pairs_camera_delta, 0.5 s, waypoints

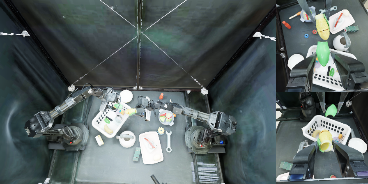R -25 125 1019, -88 21 44, 4 -87 48, 35. L -132 92 1016, 65 47 59, -28 88 -39, 33. Camera 1248, 1 -45 -89

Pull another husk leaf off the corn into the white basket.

R: position x=+0 y=+0 z=+1 rotation rx=-10.6 ry=+2.2 rz=+5.8 grip=-35 | L: position x=-59 y=+8 z=+54 rotation rx=+2.7 ry=-10.1 rz=+11.3 grip=-5
